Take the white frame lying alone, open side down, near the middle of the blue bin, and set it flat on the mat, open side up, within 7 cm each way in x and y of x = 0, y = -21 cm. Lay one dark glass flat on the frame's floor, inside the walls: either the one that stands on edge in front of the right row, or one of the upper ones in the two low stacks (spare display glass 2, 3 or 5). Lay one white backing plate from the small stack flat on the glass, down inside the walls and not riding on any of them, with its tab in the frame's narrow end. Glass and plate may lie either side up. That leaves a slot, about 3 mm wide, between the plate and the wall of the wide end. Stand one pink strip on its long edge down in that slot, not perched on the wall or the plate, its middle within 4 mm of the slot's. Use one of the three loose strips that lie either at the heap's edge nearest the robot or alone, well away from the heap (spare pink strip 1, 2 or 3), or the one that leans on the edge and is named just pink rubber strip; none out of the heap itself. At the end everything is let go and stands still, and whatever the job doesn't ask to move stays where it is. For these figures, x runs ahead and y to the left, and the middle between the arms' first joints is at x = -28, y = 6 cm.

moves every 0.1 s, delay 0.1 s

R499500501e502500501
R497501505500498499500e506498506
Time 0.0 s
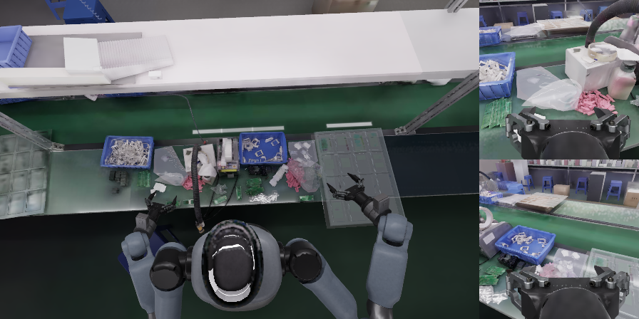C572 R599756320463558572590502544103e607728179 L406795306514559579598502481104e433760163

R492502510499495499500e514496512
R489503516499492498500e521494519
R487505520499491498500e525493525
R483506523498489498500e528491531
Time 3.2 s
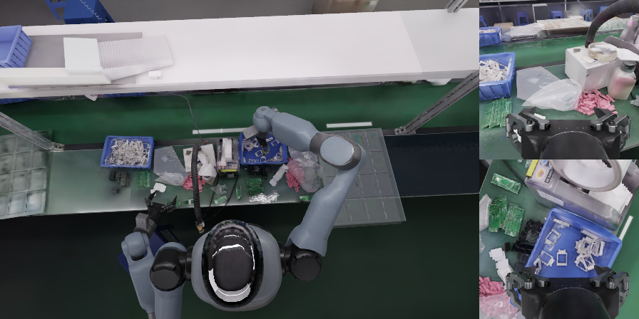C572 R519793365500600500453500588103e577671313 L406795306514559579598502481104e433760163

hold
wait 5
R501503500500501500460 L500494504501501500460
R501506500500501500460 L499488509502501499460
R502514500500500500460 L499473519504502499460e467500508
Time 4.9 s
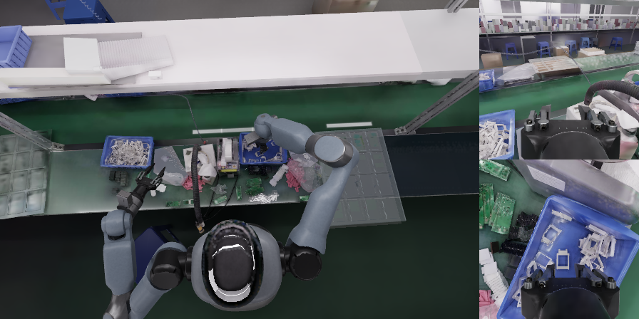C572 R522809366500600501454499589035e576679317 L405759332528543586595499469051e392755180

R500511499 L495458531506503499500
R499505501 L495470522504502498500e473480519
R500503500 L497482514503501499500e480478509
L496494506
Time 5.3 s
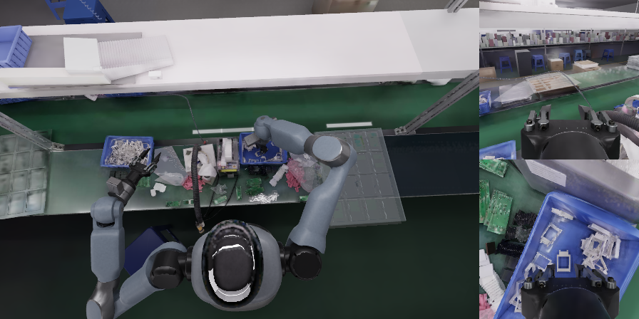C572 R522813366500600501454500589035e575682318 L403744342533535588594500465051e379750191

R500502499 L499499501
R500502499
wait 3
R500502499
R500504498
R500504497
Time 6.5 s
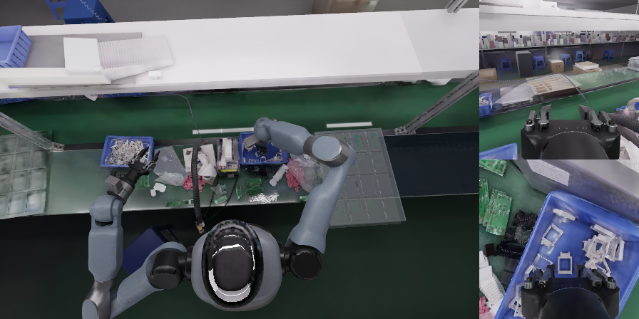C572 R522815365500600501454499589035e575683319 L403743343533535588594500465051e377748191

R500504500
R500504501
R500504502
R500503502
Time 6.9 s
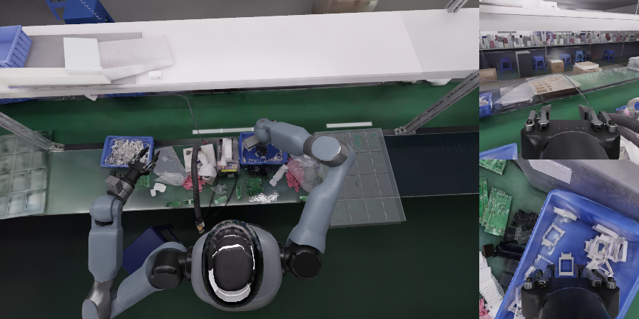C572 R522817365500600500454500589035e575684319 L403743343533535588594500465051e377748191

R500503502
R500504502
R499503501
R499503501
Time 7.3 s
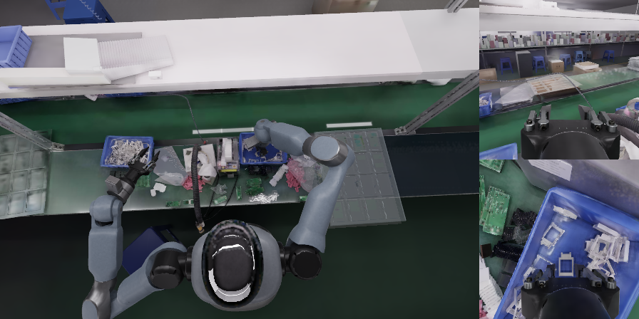C572 R522818365500600500454500589035e575685319 L403743343533535588594500465051e377748191

R499503502
R500503502
R500503502
R500500500
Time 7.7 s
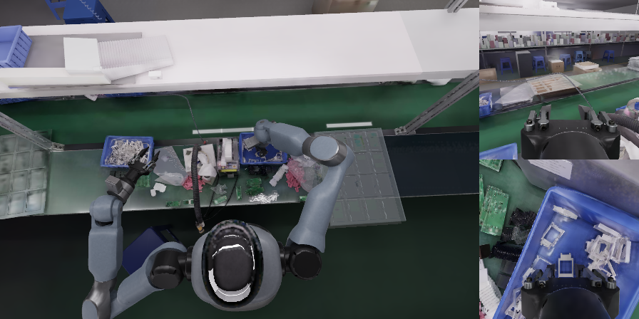C572 R522819365500600500454500589035e574686320 L403743343533535588594500465051e377748191

hold
R500499500
R500498500
hold
R500499500500500500494
R500499500500500500494
R500499500500500500489
R500499501500500500492
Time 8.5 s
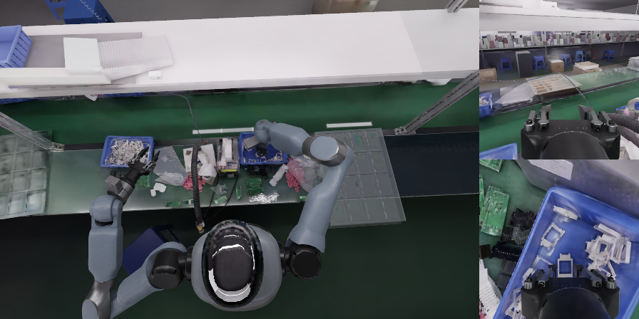C572 R522819365500600501454500589029e574685320 L403743343533535588594500465051e377748191

R500499500500500500495
hold
R500494500 L508498501499502500500
R500489500500500500506 L516496502499504501500
R500475501 L536491503499508501500e480475512
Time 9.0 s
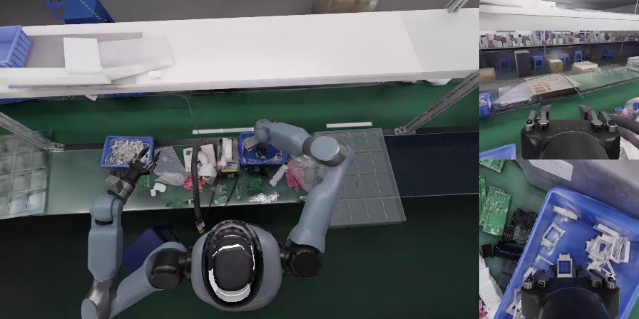C572 R522818365500600501454500589027e575684319 L405742343534535587593500464051e376746192

R499464500 L551488503499511501500e474466518
R498458495500501503500 L560488503498513503500
R499459487499501505500 L563488503498513502500
R502462472496503511500 L564485503498514502500
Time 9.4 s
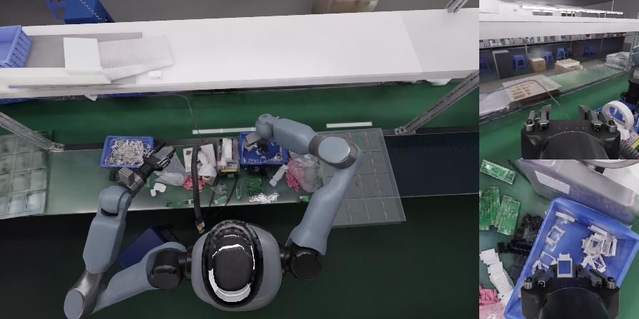C572 R522804363498600500455499589027e581677314 L425737346546538580587500450051e366734202

R501465460493504518500 L563485503498514502500e475443546
R505467453492505520500 L560488502499513502500e480437547
R504467451492505520500 L560494500498513502500
R503467450493504520500 L557499495498513502500
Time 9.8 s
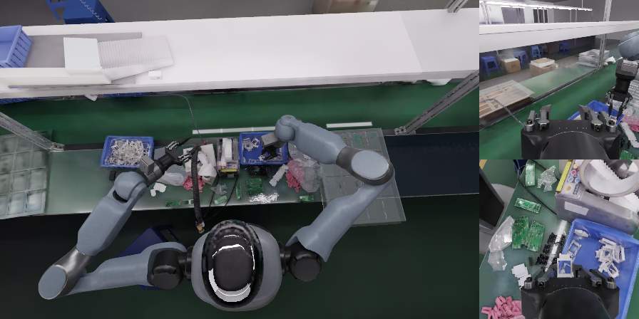C572 R525789348474596491462498592027e601674299 L452731348560540569575500434051e357713220

R504468450493504521500 L554503493498513503500
R504470452493505519500 L551510488497512504476
R504471456493505518500 L549514485497512506476
R501478468495503513500 L548521479496512507483
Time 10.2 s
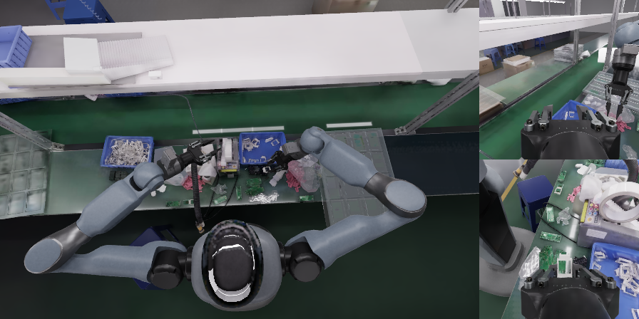C572 R527776328447583484469499595027e621681278 L475732345570545555562501421038e357693239

R501487480497502508500 L546524475496512507495e519461543
R499493490499500504500 L544530470496511507500e521467542
R499498497 L541535468497511508500
L542537464496512507500
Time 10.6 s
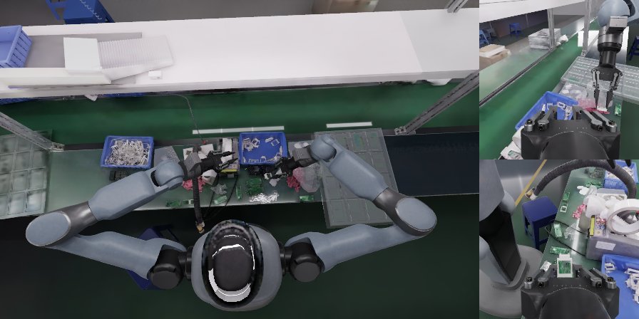C572 R528771321439577482471500596027e628687268 L494743335573554541548502412027e365678258

L542536464496512507500
L540535467496511507500
L538534470497510506500
L529527486498506503500
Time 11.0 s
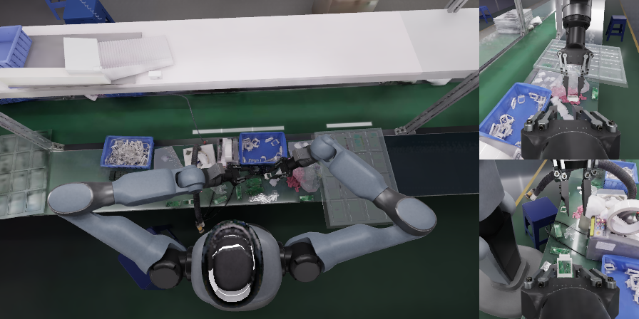C572 R528771321439577482471500596027e628687268 L512757321573563526533501406027e377672277

L521520499
L513512506
L508508503
L504503503
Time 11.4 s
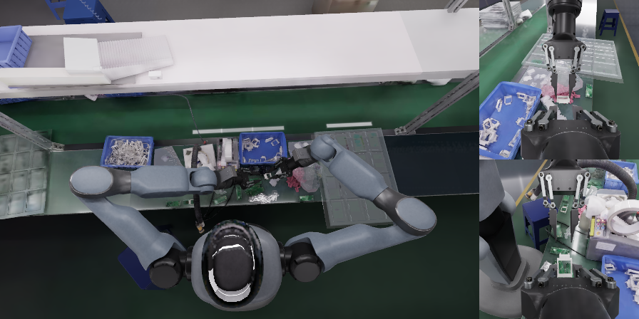C572 R528771321439577481471500596027e628687268 L520765320573565522529500404027e386672289

L501501502
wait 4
L501501501
L502502501
L505504502
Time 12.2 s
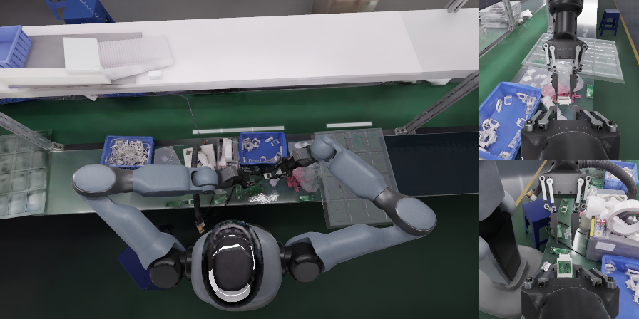C572 R528771321439577481471500596027e628687268 L521765320573565522530500404027e387673291

L508506503
L508506502
L507505502
L505503502
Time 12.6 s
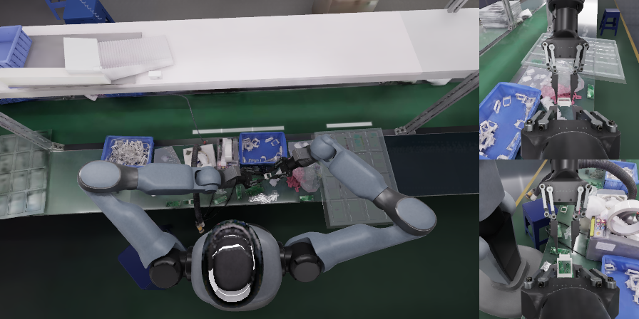C572 R528771321439577481471500596027e628687268 L524768321573565522529500404027e390674293

L503502501
L501501501500499500494
L501501500500499501494
L501500499500500500488
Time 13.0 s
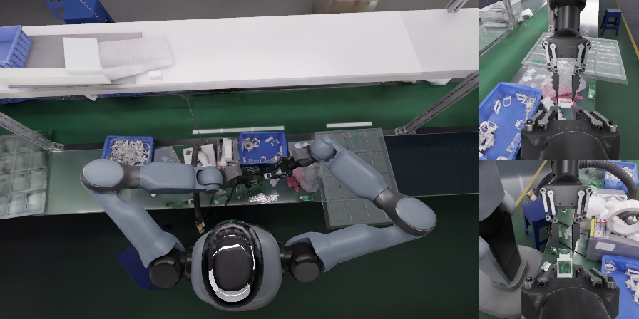C572 R528771321439577481471500596027e628687268 L524768322572565523530500405024e391674295

L500500499500501500489
L500500500500500500492
L500500500500500500494
L500500500500500500494
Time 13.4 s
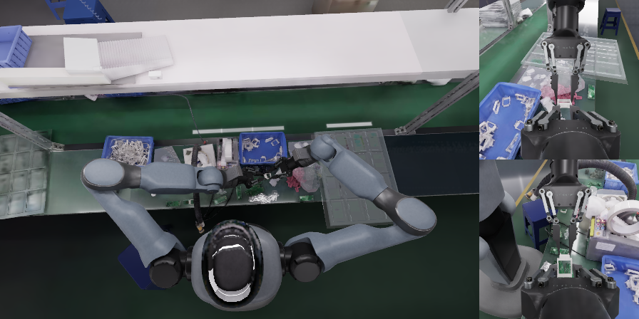C572 R528771321439577481471500596027e627687268 L525768322572565523530500405018e392674295

R501501500500500500516 L500500500501500500494
R501501500500500500516 L500500500501500500504
R501500500500500500512 L500500500517515505500
L500500500533529509500
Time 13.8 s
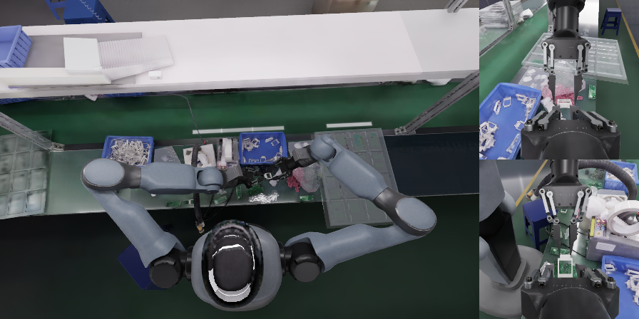C572 R527771321438577481471500596040e627687268 L525768322572565523526506404018e393673295

L499500500537533511500
L499501500537533511500
L499501500538533511500
L499501500538532511500e517479497
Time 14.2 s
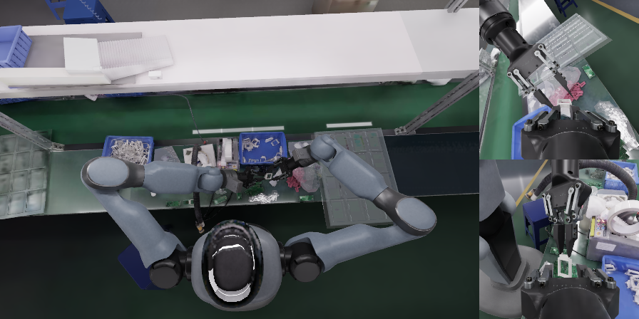C572 R528771321439577481471500596041e628687268 L525767322573564523475557422018e399663294

L499500500538533511500e518481496
L500501499538533511500
L500501500538533511500
L499501500538533511500
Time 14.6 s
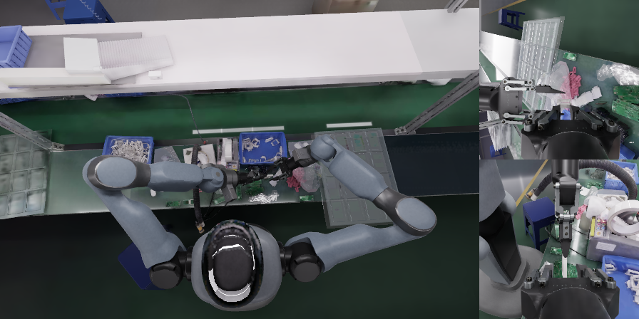C572 R528771321438577481471500596041e628687268 L526767321574563523438577485018e408654293

L499500501538533511500e518484494
L499500500538533511500e514489495
L499500501538532510500
L499501500538533511500
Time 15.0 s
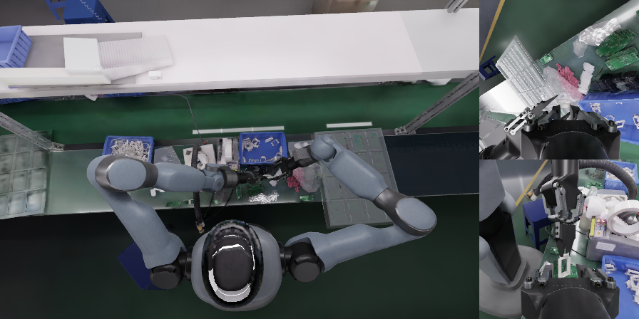C572 R528771321438577481471500596041e628687268 L526767321574563523438553558017e417647290

L499501498537533512500e519488494
L499501500538533511500e512493496
L501498501521518505500
L499501499504504502500
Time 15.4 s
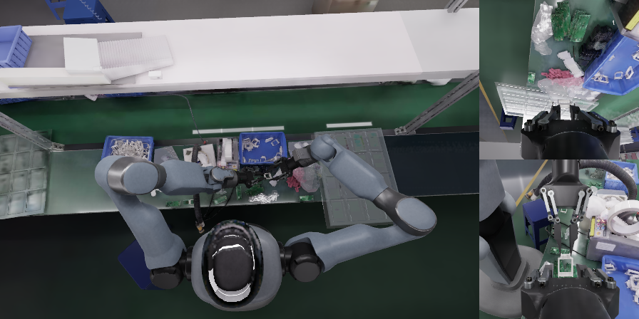C572 R528771321438577481471500596041e628687268 L526768320574563522469503595017e425642288

hold
L500501498
L500501498
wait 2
R499502500
R497503500
R496504501
R497503500
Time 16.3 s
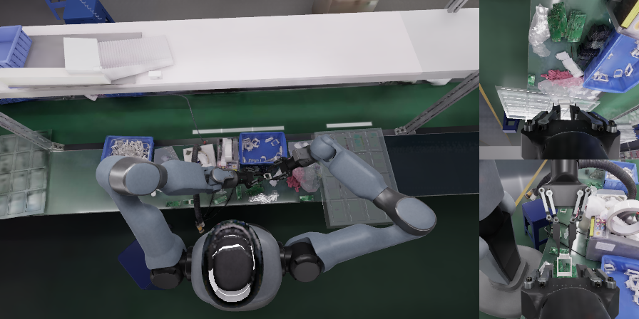C572 R527771321438577482471500596041e627687268 L526768320574564522471501596017e426641288

R498502499500500500494
R499501500500500500494
R499501499500500500488
R499501499499500500488
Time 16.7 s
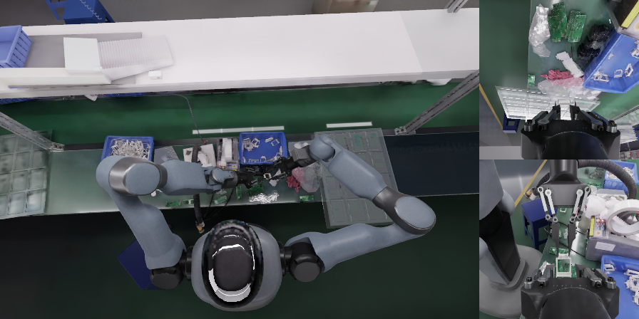C572 R527772321438577482471499596036e627686269 L526768320574564522471501596017e426641288

R499501499499500500488
R499500500500500500493
R500500500500500500495
R500500500500500500495
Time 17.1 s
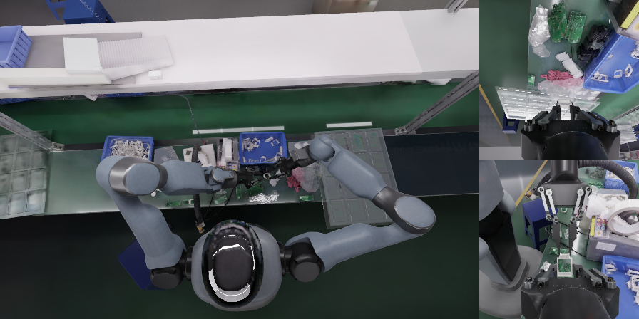C572 R527772321439577481471500596027e627686269 L525768320574564522471501596017e426641288

R500500500500500500495 L500500500500500500514
R500500500500500500505 L500499500500500500510
L500499500500500500506e479512506
Le472515508
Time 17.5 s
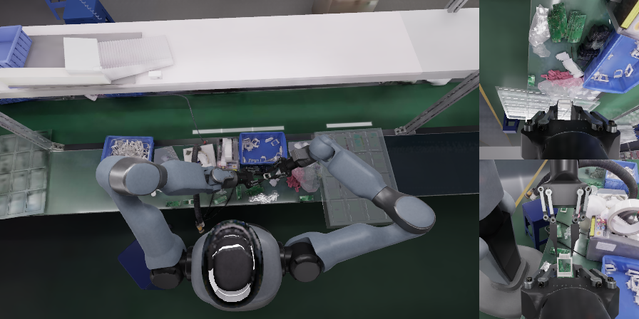C572 R527772321439577481471500596027e627686269 L526768319574564522472500596027e425641288

R503502501 L496495500
R506505502 L491492498
R513514500503494498500 L479484496e461500482
R519521498505489496500 L471477494e451497470
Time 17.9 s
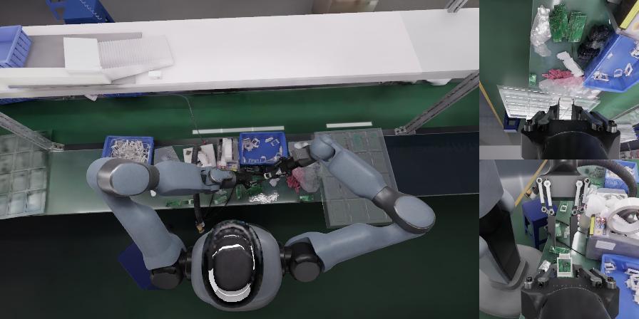C572 R528774322439577481469499595027e627686269 L523765318574564521471501596027e417642285

R520525493509480492500 L467472493
R521528490513472490500 L466471492
R519528486514469489500 L466472492
R518529485513469489500 L468474492
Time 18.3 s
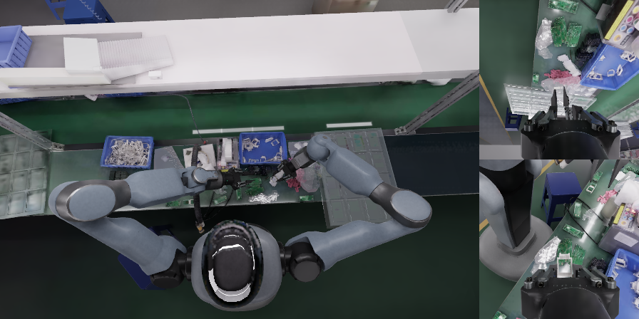C572 R538784320456587478440489579027e625685273 L511754315574564521471502596027e402639269

R516528485513469490500 L476482495
R517528485513469490500 L484488498
R516528483513469489500 L492496499
R516528483513468489500 L497500501
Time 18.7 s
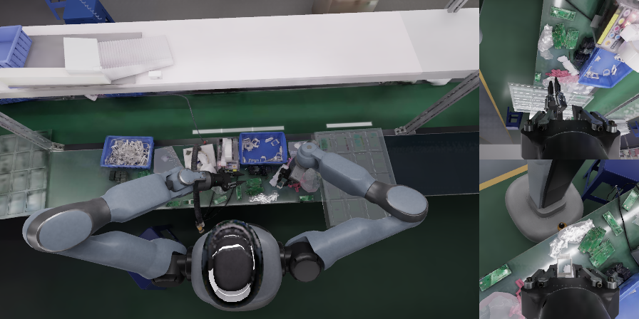C572 R547797316480597484410488542027e623684276 L503747312574563522471501596027e394638255

R515528482512468490500 L498502500
R514529483512469490500 L498502501e490508502
R508530485507480494500 L498502501
R502530486502491498500 L498501501
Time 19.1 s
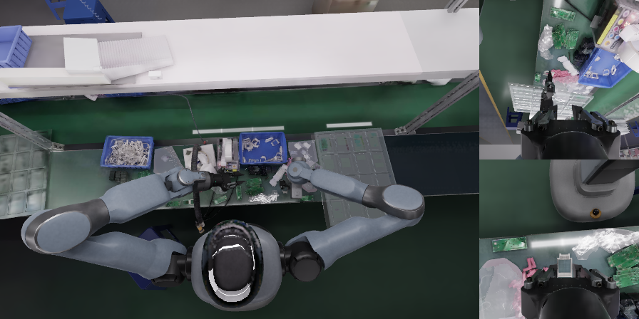C572 R555809313499600499400499498027e623686278 L502747312574564522471501596027e393638254

R502523494
R501516496
R502508500
R502503500
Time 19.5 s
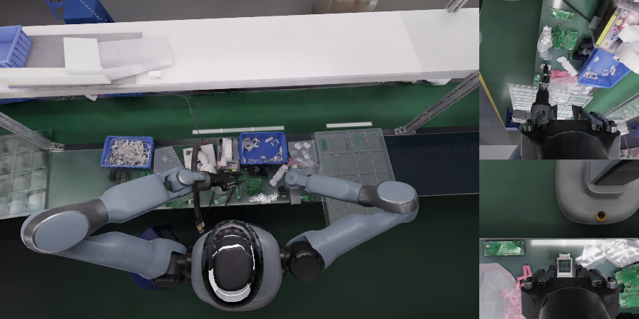C572 R555817310500600501400500493027e622688281 L502747312574564522471501596027e391639254

hold
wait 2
R501503500
R500506500
R501507500
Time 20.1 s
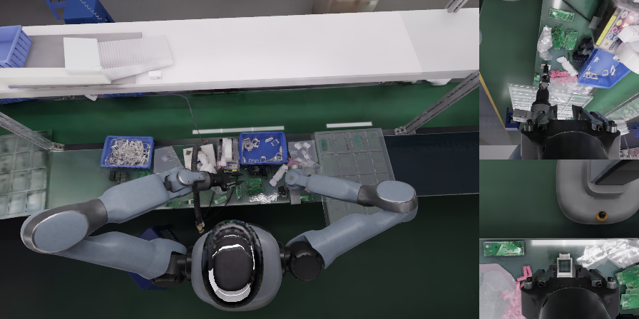C572 R555818310500600501400500493027e621689282 L502747312574564522471501596027e391640254

R501506500
R501504500
R500503500
R500503500
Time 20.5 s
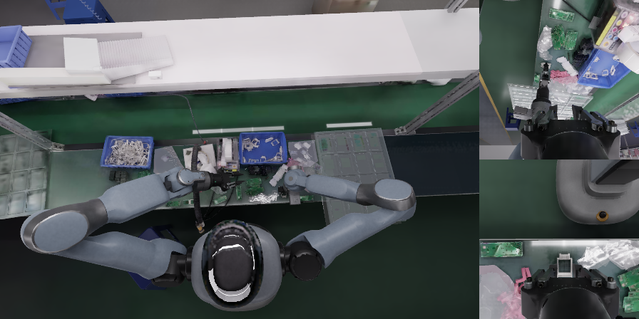C572 R555820310500600501400500493027e621689283 L502747312574564522471501596027e391640254

R501502500
hold
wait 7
R501501500500501500514
R501500500500501500506
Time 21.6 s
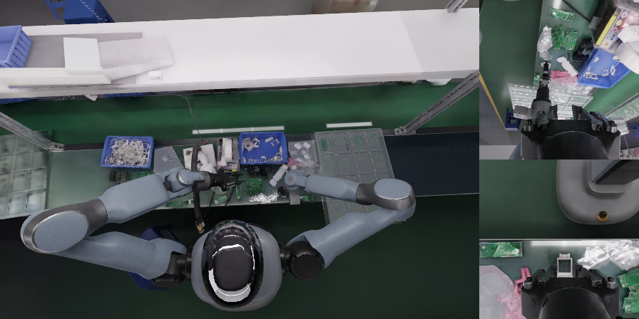C572 R555820310500600500400500493028e621689284 L502747312574564522471501596027e391640254

hold
R502500500
R502496500
R502492500
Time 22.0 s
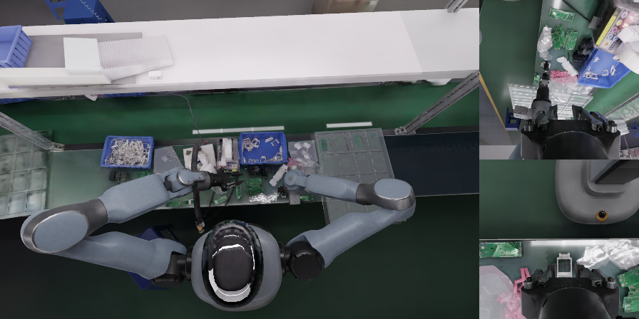C572 R555820310500600500400500493033e621689283 L502747312574564522471501596027e391640254

R499483501
R498476500
R492480519502499501500
R486488537505498501500
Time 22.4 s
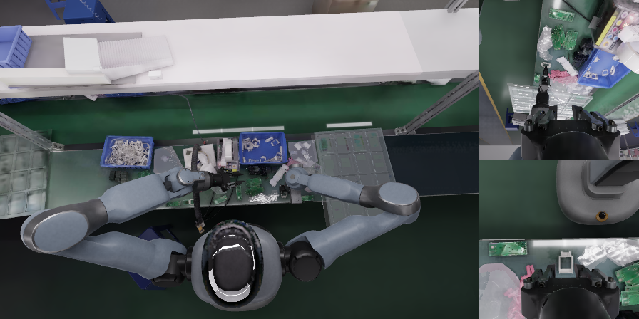C572 R555814311500600500400500494033e621687281 L502747312574564522471501596027e391640254

R484494552507498500500
R482499553506498500500
R482500556506499500500
R483499556506499501500
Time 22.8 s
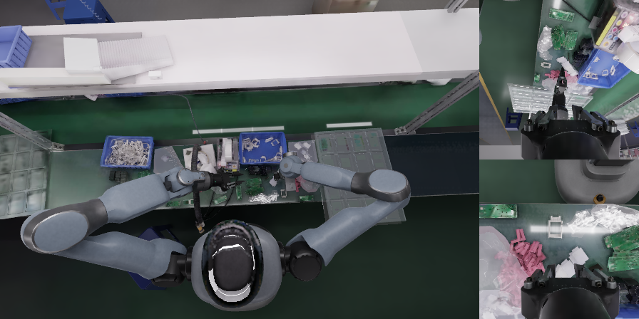C572 R548812330499600508400500491033e614684291 L502747312574564522471501596027e391640254

R488506541505499501500
R493513525503500500500
R496514509
R497510504
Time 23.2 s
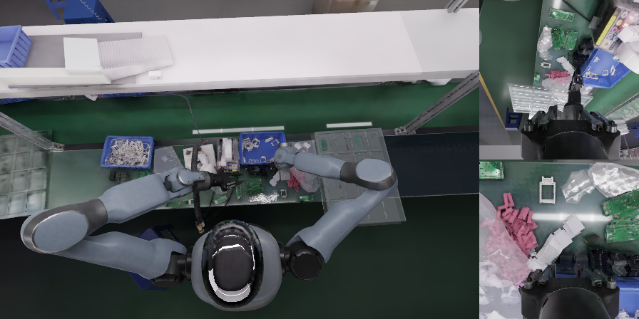C572 R544815344499599514400500490033e607685299 L502747312574564522471501596027e391640254

R498504501
R498501500
R498499501
R498499501
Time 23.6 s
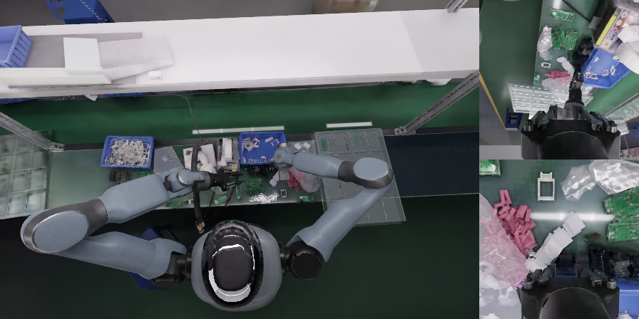C572 R544817345499599514400500491033e606686301 L502747312574564522471501596027e391640254

R498499501
R498499501
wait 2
R499501501500501500500
R500502501500503500500
R501504500
R501505500
R501504500
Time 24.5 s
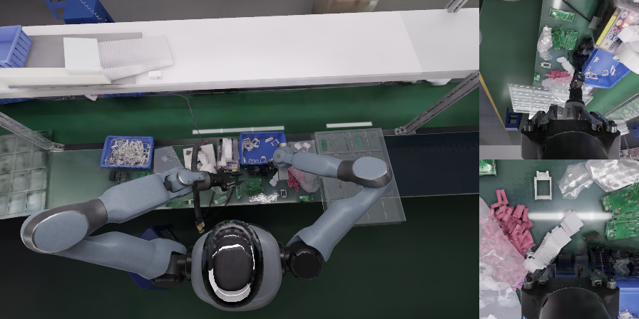C572 R543818345499599514400500493033e606687301 L502747312574564522471501596027e391640254

R501503500
R501503500
R501503500
hold
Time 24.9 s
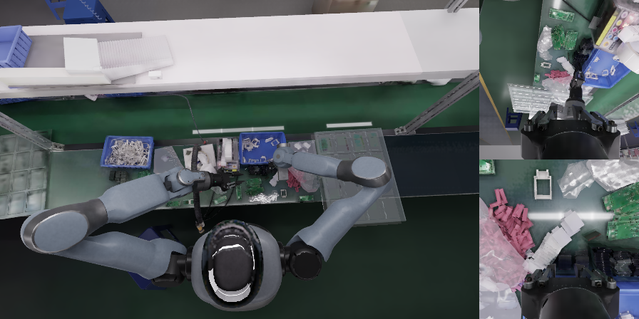C572 R543819345499599514400500493033e605687302 L502747312574564522471501596027e391640254

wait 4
R500501499500500500494
R500501499500500500494
R500500499500500500488
R500500499500500500490
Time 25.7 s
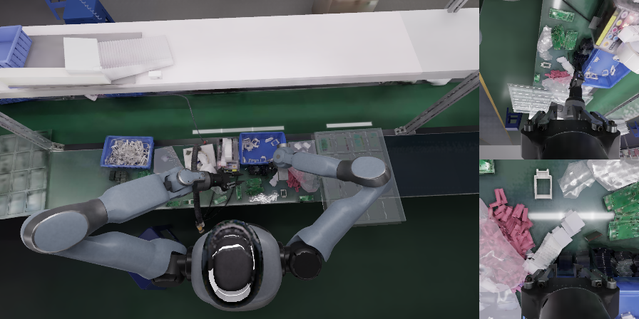C572 R544820345499599514400500493027e605688302 L502747312574564522471501596027e391640255

R500500500500500500493
hold
hold
R500500499500500500507
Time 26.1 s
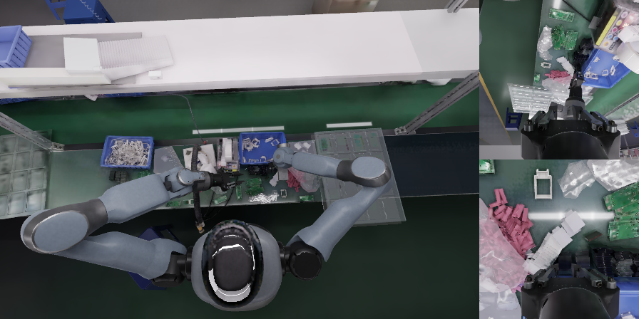C572 R544820345499599514400500493023e605688302 L502747312574564522471501596027e391640255

R500500499500500500507
R500499500500500500505
hold
hold
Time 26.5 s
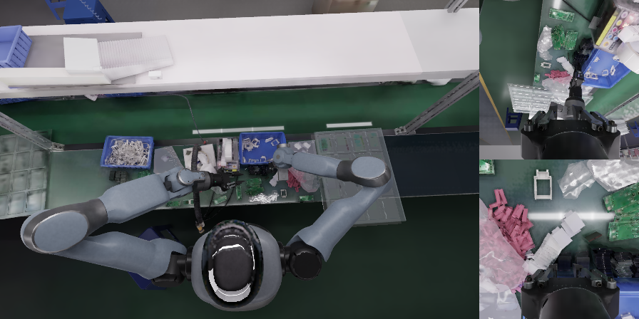C572 R544819345499599514400500493028e605688302 L502747312574564522471501596027e391640255

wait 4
R500499500
R500499500500500500494
R500500500500499500494
R499500499500499500491
R499500500500500500494
hold
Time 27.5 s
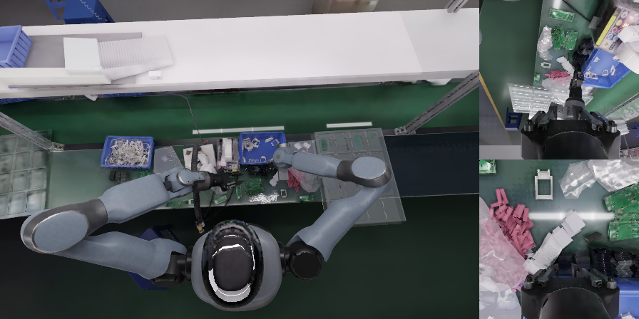C572 R544819345499599514400500493023e605687302 L502747312574564522471501596027e391640255

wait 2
R500496500500500500506
R500492500
R501485496
R502479493501500500500
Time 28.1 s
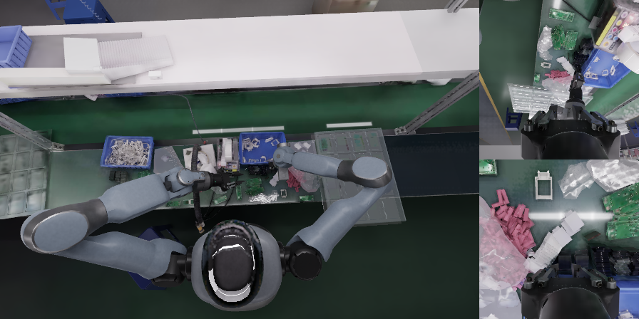C572 R544817345499599514400500493023e607686300 L502747312574564522471501596027e391640255

R509486473503500501500
R516495453505500501500
R518502438504500501500
R514500439504499501500
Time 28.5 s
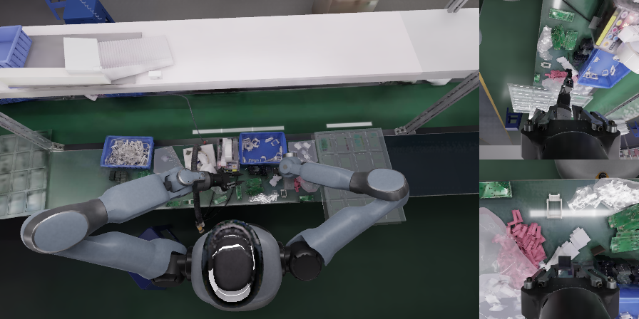C572 R550812334499598520400500494023e616686289 L502747312574564522471501596027e391640255

R511505449
R506509460501499501500
R504510478
R500511485
